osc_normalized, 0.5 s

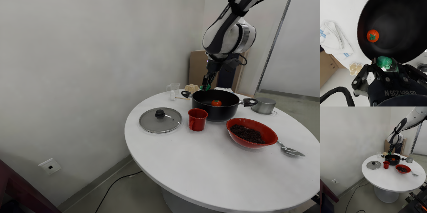R 726 -137 139, 24 1 -97, -38 92 -8, 55. Camera 245 356 370, 82 -32 -47, -40 -92 -7

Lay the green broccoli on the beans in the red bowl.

[0.000, -0.002, -0.013, 0.003, -0.002, 0.003, 0.66]
